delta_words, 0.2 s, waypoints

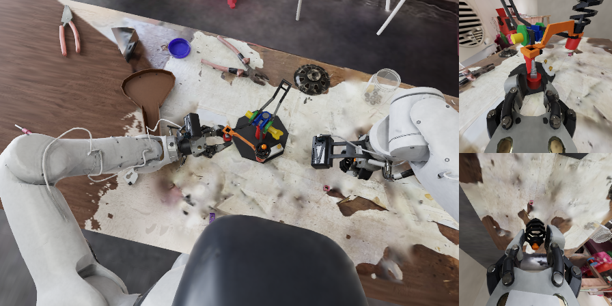R 293 644 192, -2 100 4, 14 -3 99, 40. L -5 774 312, 98 0 21, 21 4 -98, 28. Camera 868, 0 95 32, 100 0 0

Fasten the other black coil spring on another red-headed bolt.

R right 0 tipaway 0 close 40 L right 2 up 6 away 1 tipright 1 close 28
